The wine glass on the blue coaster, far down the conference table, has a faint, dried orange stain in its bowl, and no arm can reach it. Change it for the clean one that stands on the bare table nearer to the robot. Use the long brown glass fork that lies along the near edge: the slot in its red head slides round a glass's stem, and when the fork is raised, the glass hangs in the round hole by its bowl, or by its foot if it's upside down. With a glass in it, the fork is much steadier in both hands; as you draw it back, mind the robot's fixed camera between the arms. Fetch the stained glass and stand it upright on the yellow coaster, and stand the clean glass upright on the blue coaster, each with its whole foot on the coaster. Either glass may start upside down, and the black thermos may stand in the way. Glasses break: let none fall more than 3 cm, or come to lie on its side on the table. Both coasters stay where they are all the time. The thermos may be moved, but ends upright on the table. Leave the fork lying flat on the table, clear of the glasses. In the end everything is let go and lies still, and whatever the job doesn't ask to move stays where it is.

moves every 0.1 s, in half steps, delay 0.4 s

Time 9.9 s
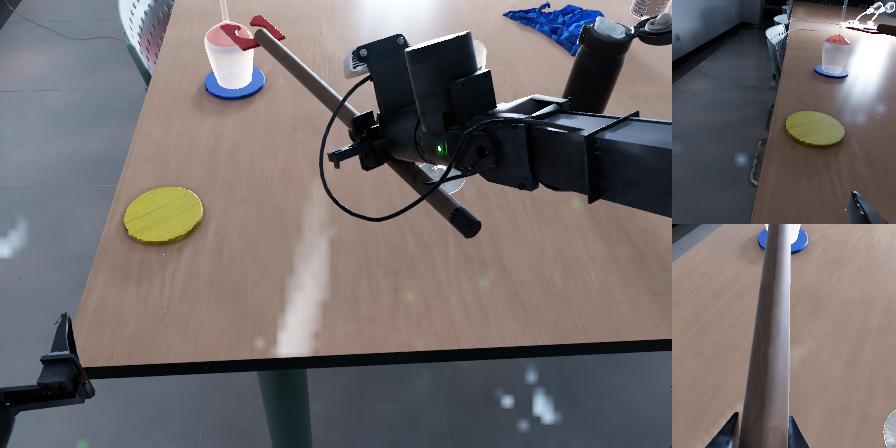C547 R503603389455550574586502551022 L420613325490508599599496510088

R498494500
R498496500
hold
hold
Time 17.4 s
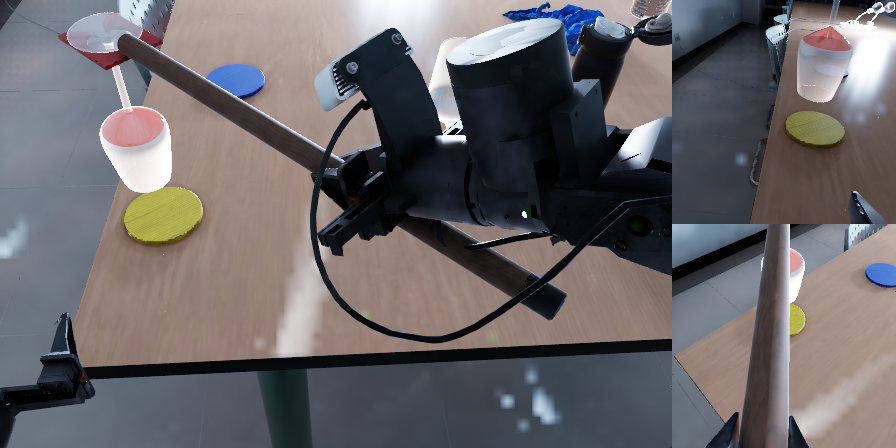C547 R494577338432545559566501575022 L420613325490508599599496510088

R496514502
R496514502
R498512500
R498506500
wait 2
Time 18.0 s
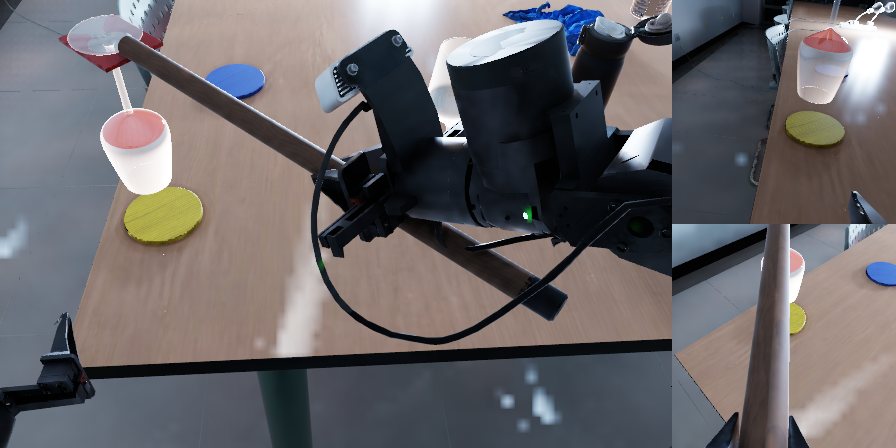C547 R494578338433546558566501575022 L420613325490508599599496510088

hold
hold
hold
R504516496
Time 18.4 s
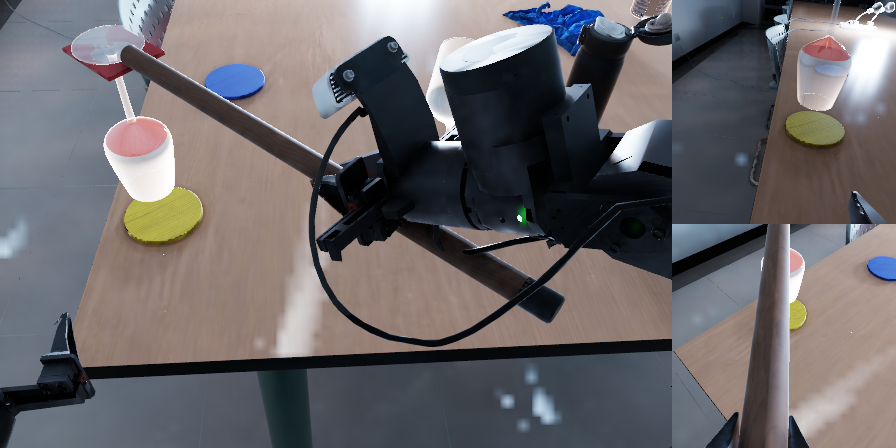C547 R494579338433547558566502575022 L420613325490508599599496510088

R508534493
R511546491
R506542492
R502534498
R500530502
R500538502
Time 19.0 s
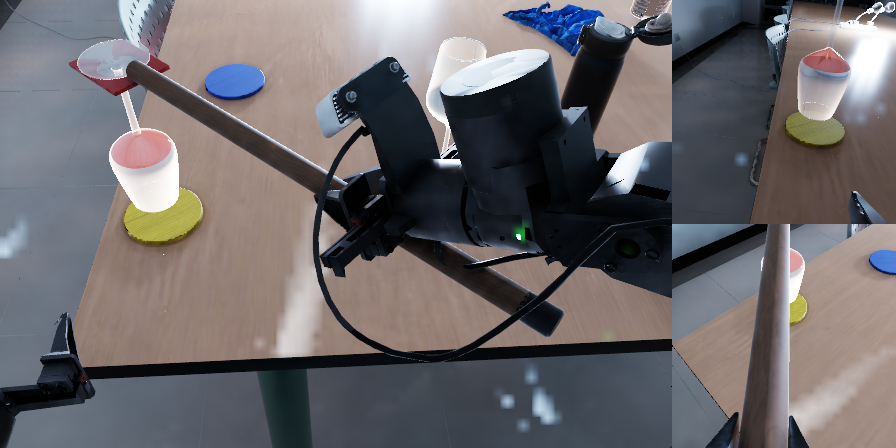C547 R495586336434549557566502575022 L420613325490508599599496510088

R500544502
R494552506498500496490
R489562511496500494490
R489574513495500492490
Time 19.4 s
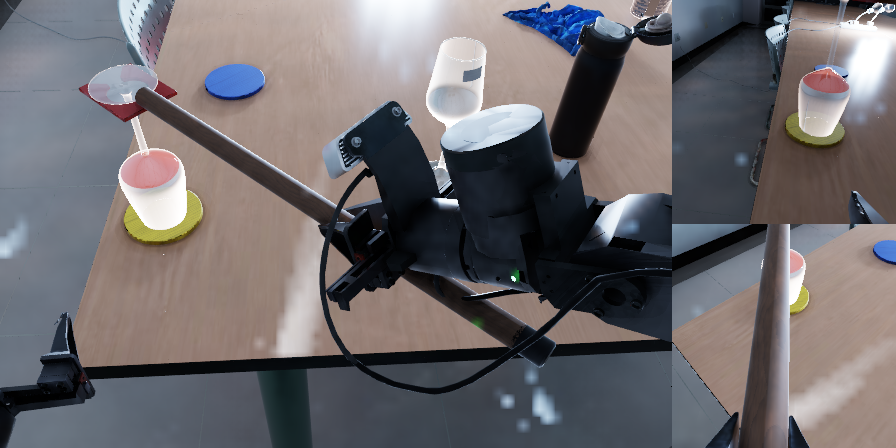C547 R495592336432545558566502575022 L420613325490508599599496510088

R491582509493502490490
R510570493493502490490
R529552478493500490490
R550536461495500492490
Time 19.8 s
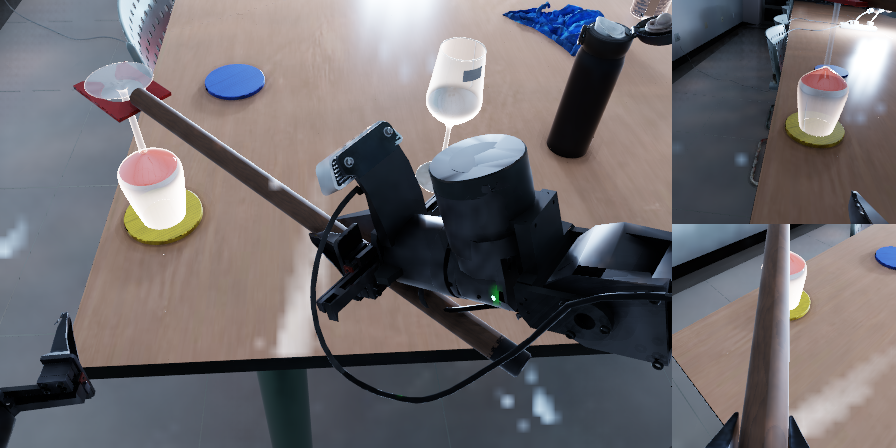C547 R492598339431542559566502575022 L420613325490508599599496510088

R563528450495500492490
R546528465493500490490
R546532463491500489490
R559538452491500487490
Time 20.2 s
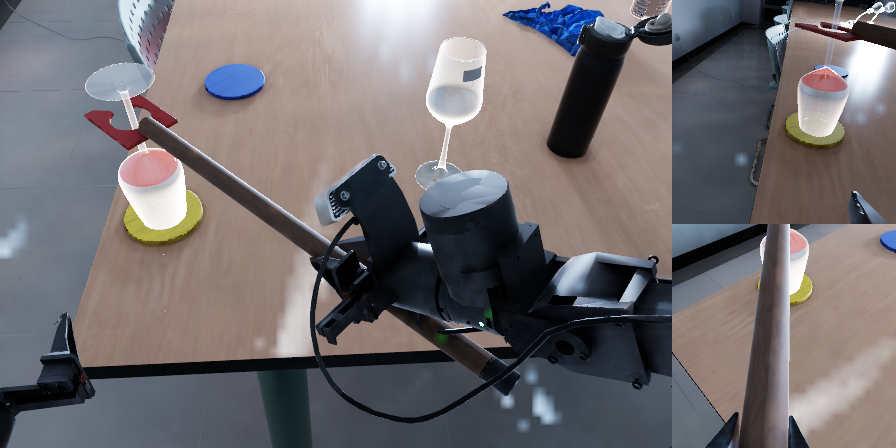C547 R495604336432543559566502575022 L420613325490508599599496510088

R548538461491500487490
R547538461491500487490
R557540451491500487490
R565542450491508487490
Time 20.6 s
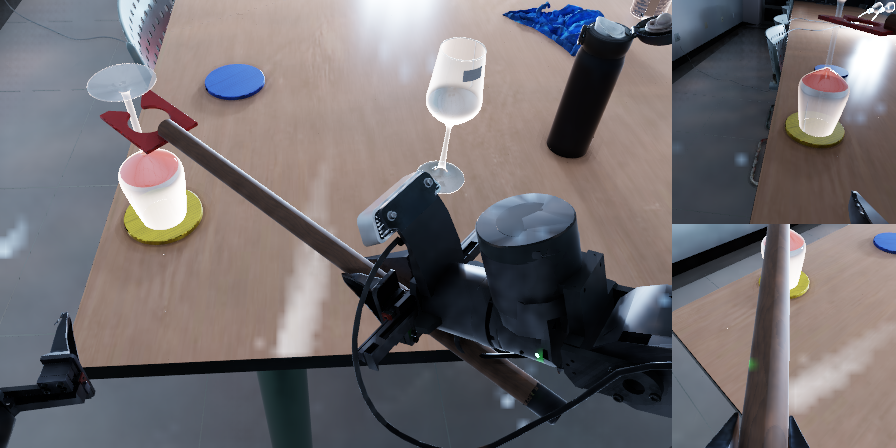C547 R503602329431542559566502575022 L420613325490508599599496510088

R561546460489516487490
R562556464489530487490
R566558464489540487490
R572558464489546485490
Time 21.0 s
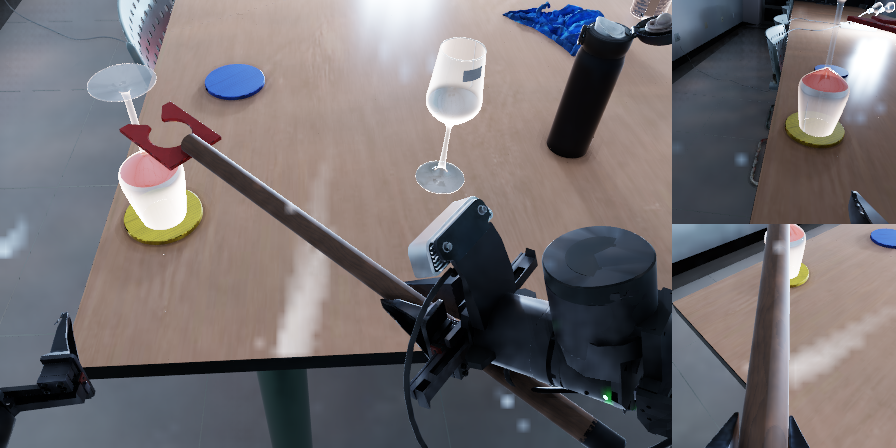C547 R511601322431540560566502575022 L420613325490508599599496510088

R576556465491548485490
R578556465493550486490
R580554469495550484490
R565542486497538484490
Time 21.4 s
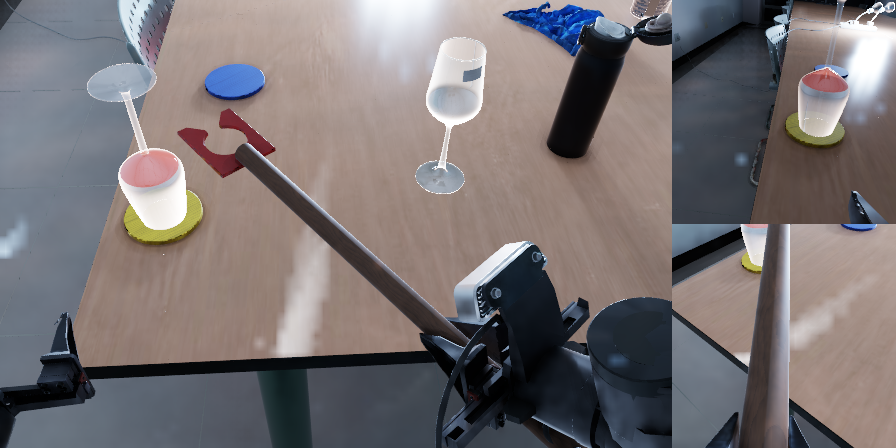C547 R520605314442541570579504562022 L420613325490508599599496510088

R563532492501536484490
R561526492503534486490
R563524492505534484490
R562520500507532482490
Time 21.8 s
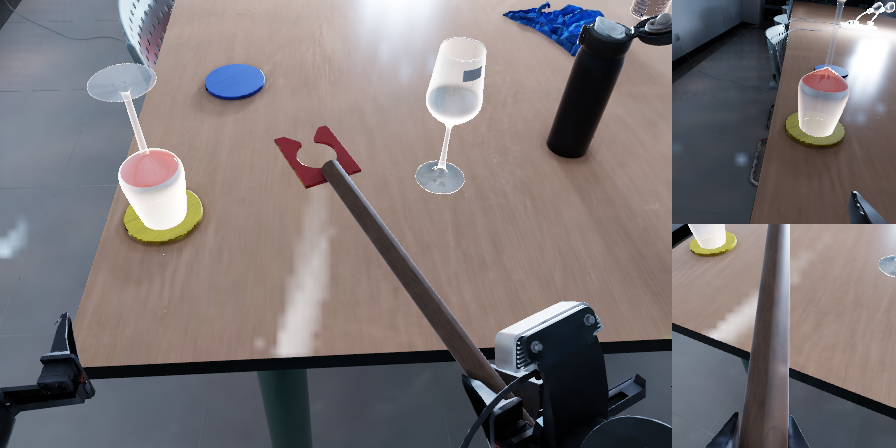C547 R528610307460545580591506542022 L420613325490508599599496510088

R558512506509530485490
R554506509511526483490
R551502511513522483490
R547498511513516483490
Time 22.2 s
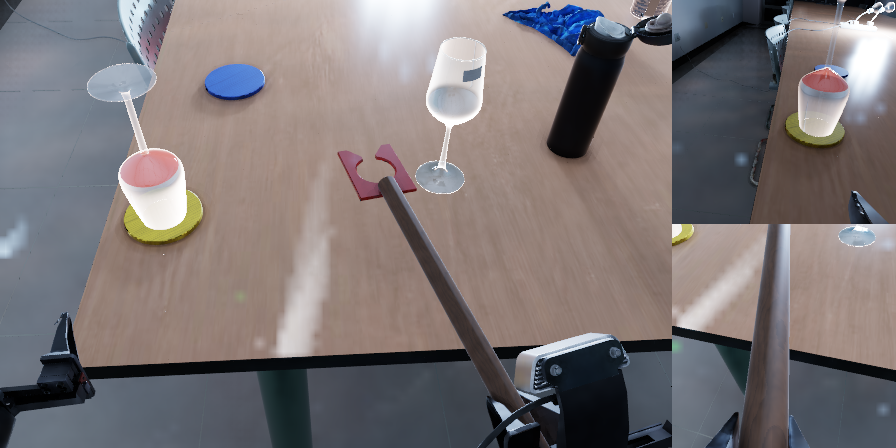C547 R533614304474549583596508526022 L420613325490508599599496510088

R545496513515516481490
R545494515515516479490
R543494517515514479490
R537490516515508479490
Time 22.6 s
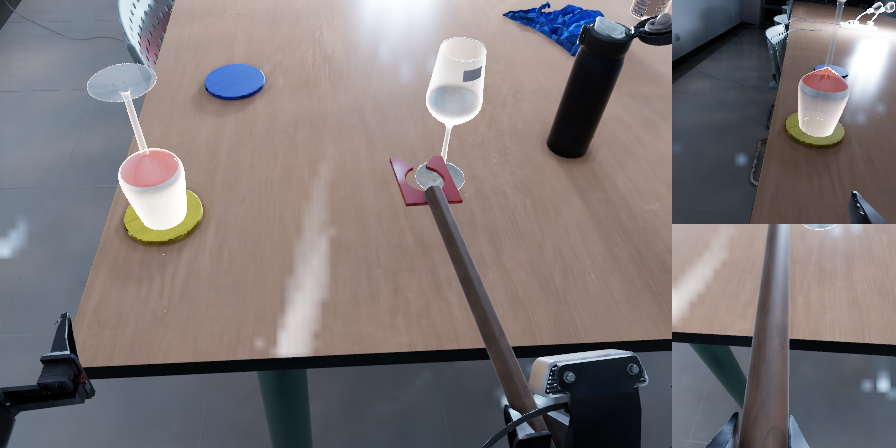C547 R537616303484551585599509513022 L420613325490508599599496510088

R533488514515502479490
R531486514515500477490
R531488514515500477490
R531488514515500477490
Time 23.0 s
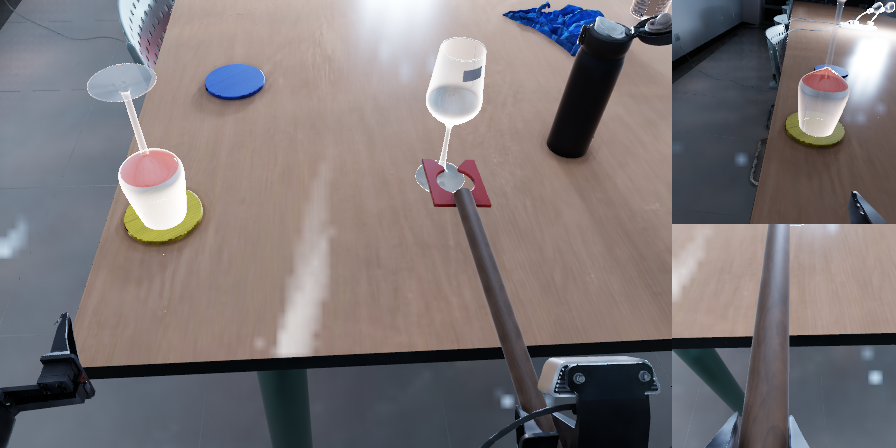C547 R539617303490551586599510505022 L420613325490508599599496510088

R529488514515500477490
R525490512513500481490
R520494507507500484490
R514496505505500490490
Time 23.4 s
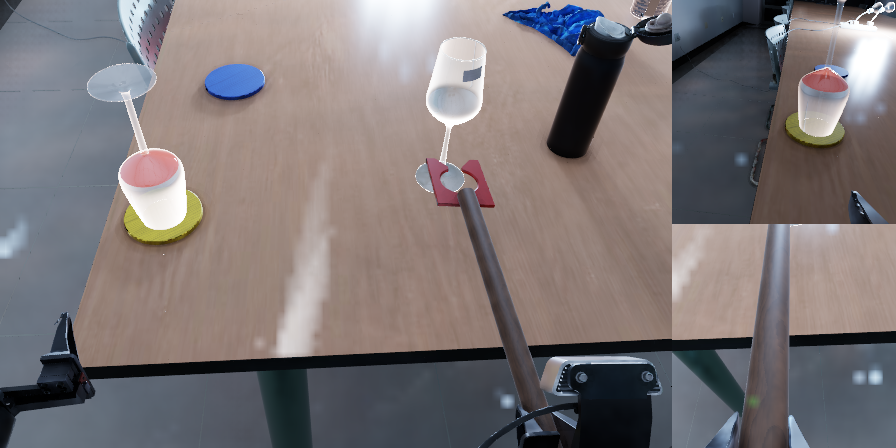C547 R539616304491550586599509505022 L420613325490508599599496510088

R508498502502500494490
R504500502
hold
hold
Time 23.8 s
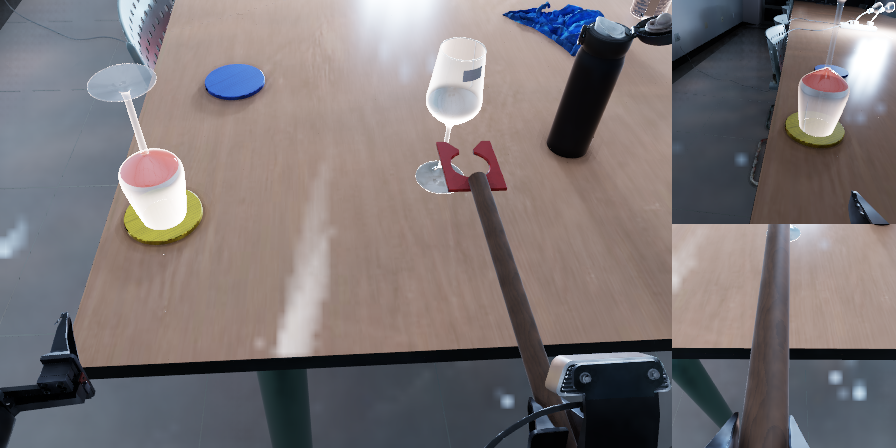C547 R542615305495546588600502505022 L420613325490508599599496510088

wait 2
R498516508
R493530514500498500490
R487548521500494500490
R480556527500492502490
R478552537500492502490
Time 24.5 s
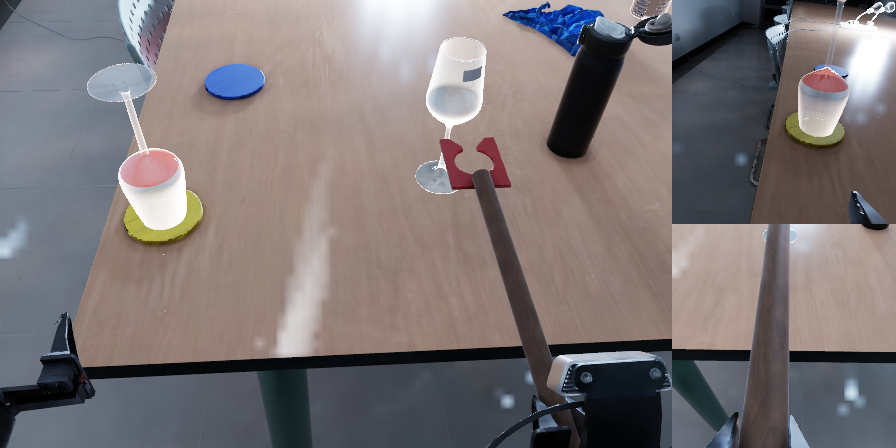C547 R543616306496546589600500504022 L420613325490508599599496510088

R473544542500492504490
R473528546498492504490
R471516548496490506490
R473504550498490506490
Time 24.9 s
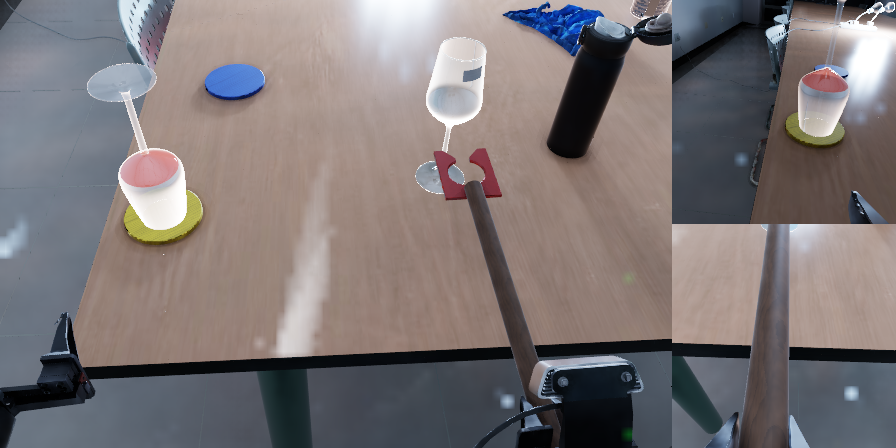C547 R543626311496545589600498506022 L420613325490508599599496510088

R471500548498490506490
R472496532498490508490
R474494526499492510490
R476494527499492510490
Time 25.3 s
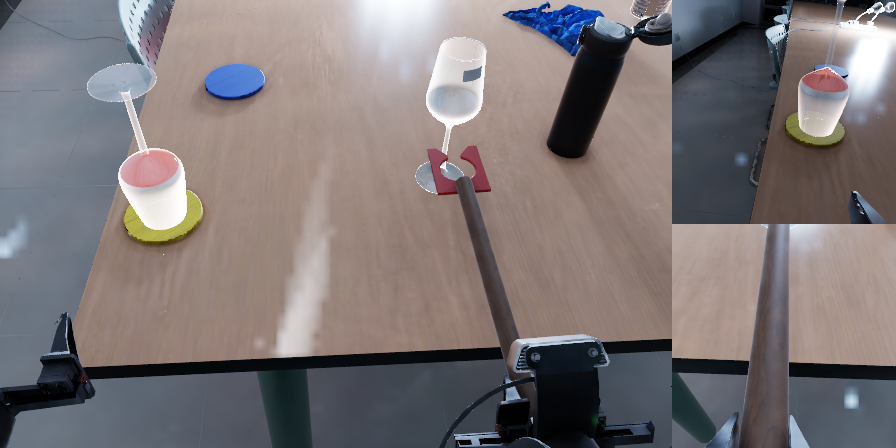C547 R542631321496545589600497506022 L420613325490508599599496510088

R476494527499492510490
R475494522499492510490
R477494519499494510490
R479490517499496512490
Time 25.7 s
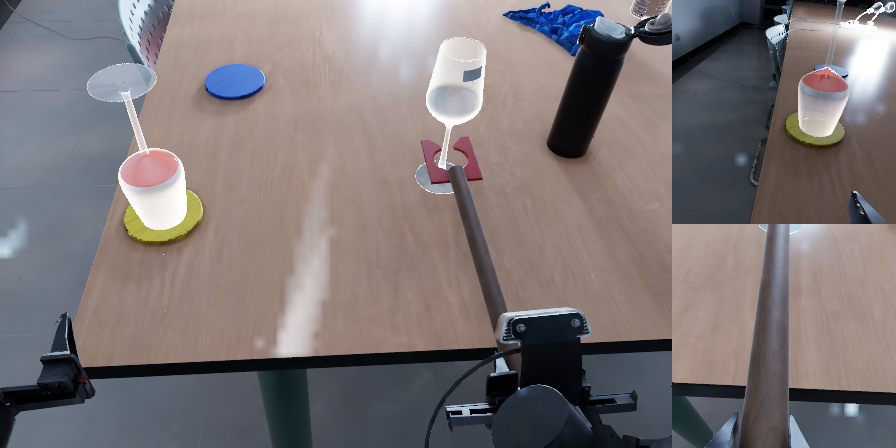C547 R542631327497546589600496506022 L420613325490508599599496510088

R479488519501496512490
R479488519501496512490
R479488517501496512490
R475486510501494512490
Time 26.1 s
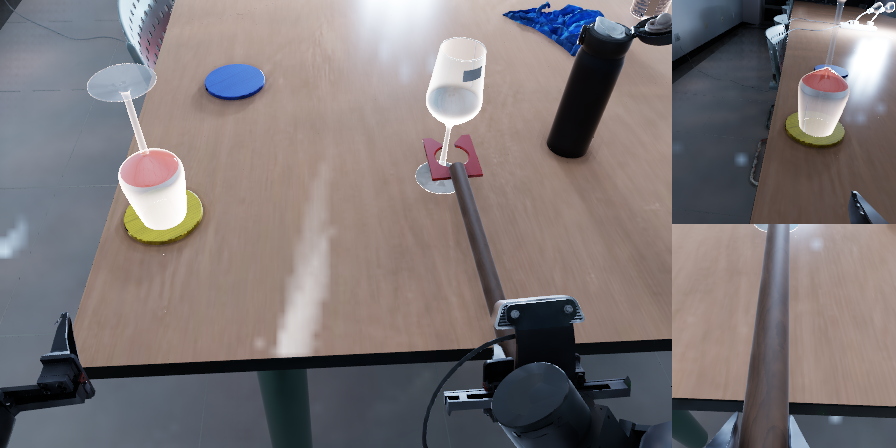C547 R543632330498547588600495505022 L420613325490508599599496510088

R476488507501492512490
R476488505501492512490
R476490505501492512490
R476490505501492512490
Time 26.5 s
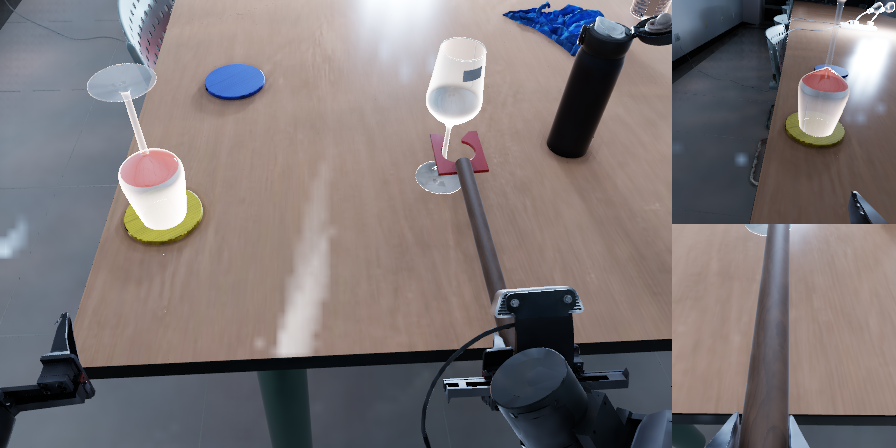C547 R543632332500547588600495503022 L420613325490508599599496510088

R476488505501492512490
R482492503502494508490
R490494501502498506490
R494496502
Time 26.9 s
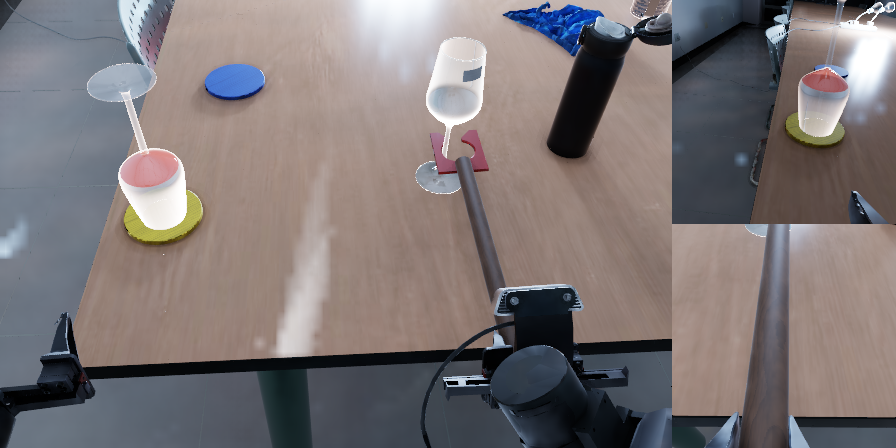C547 R542632332499547588600496504022 L420613325490508599599496510088

hold
hold
hold
hold
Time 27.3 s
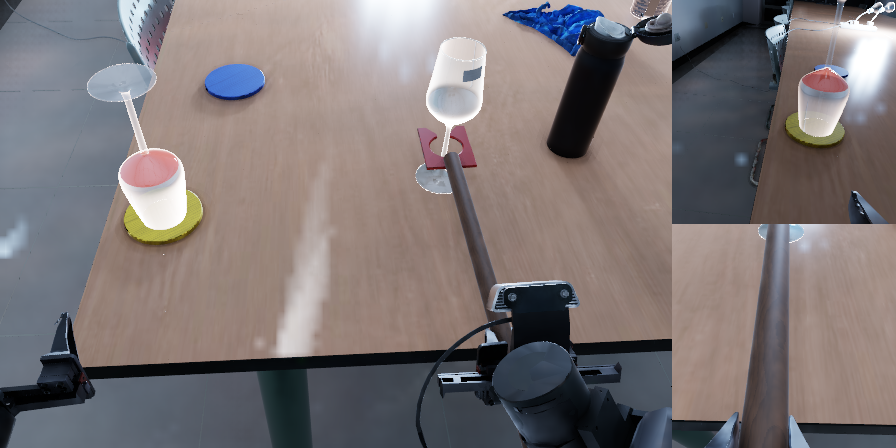C547 R540631333496546589600499505022 L420613325490508599599496510088

hold
R500478500 L505496522502502494465
R502458500 L511492543505504486465
R504444498 L514476561511504479477
R506448496 L516464569517504477494
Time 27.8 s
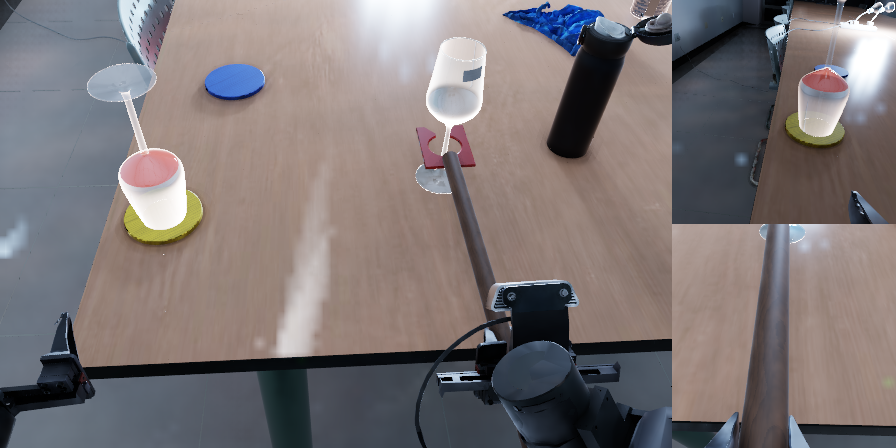C547 R540631333495546589600500506022 L420613325490508599599496510088

R508452495 L516458573520502475500
R506452496 L516452573522504475500
R506446496 L516458573518504473500
R506438500504502498490 L518464573516506473500
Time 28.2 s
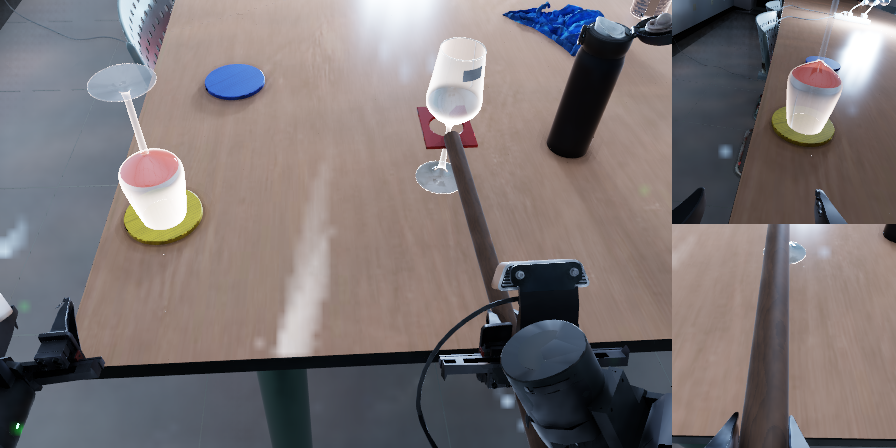C547 R540620333494545589600502506022 L423615335495513599599486507053

R508434502508504500490 L520468571514508473500
R508438506508506500490 L518472565511508477500
R510444507508506500490 L517476555509506479500
R510452507508506500490 L513482543507506482500
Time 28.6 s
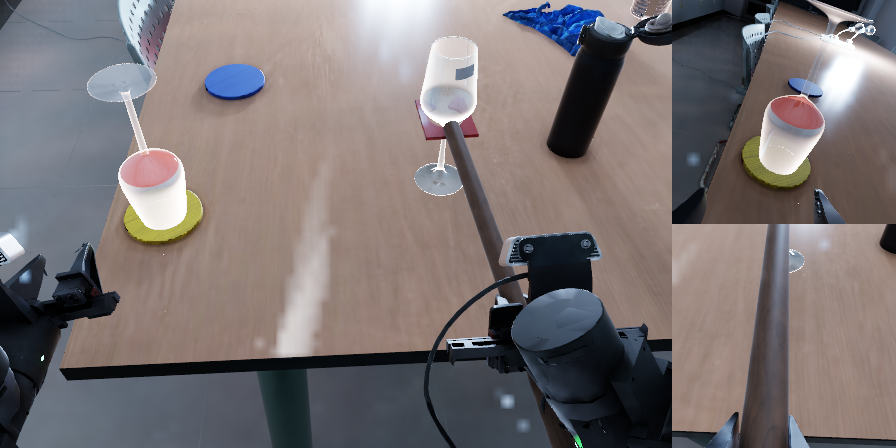C547 R540613332493549587600499508022 L425611349498506600595470504052

R510464505508506500490 L508488527505504488500
R508474506508506500490 L507488522505504490500
R508478506508506500490 L507488522502504492500
R508478506508506502490 L509488521502504492500
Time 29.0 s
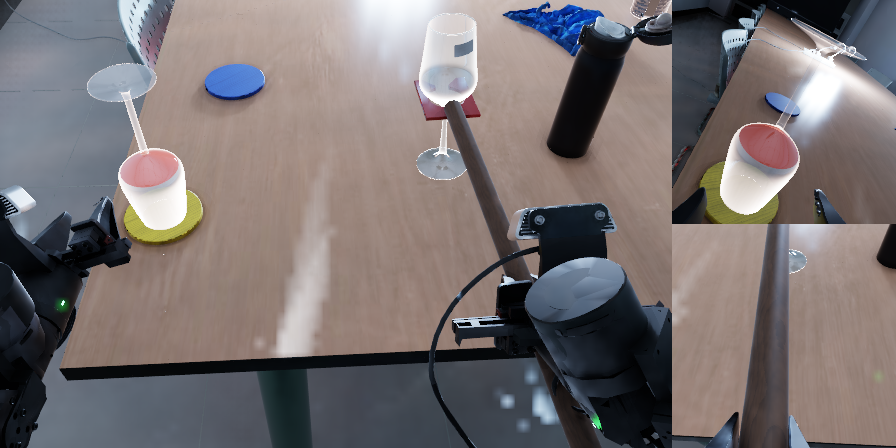C547 R540605332493548587600500508022 L428608360502502600591458499052

R508478506508506502490 L507492516502502492500
R506478506510506503490 L507498514500502494500
R506482506508506502490 L505494514502502494500
R506486506506506500490 L503492516504502494500
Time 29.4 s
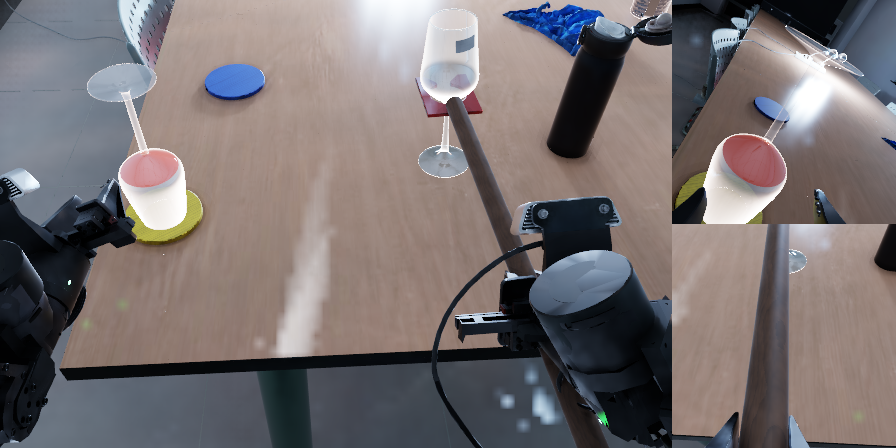C547 R540605332493549587600499508022 L429606365503500600589454497052

R504492504 L503492514502502494500
R502496502 L504490506501504454500
L502494502497504414500
L502498500495504387500
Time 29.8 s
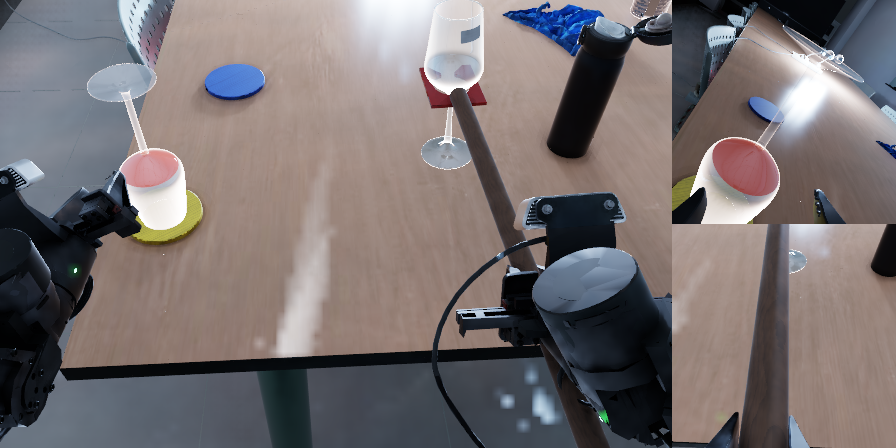C547 R540602332494546589600500506022 L430607367504500600587451497052

L502496500495504381500
L500496500495504381500
L498496500495504381500
L500496500495504379500
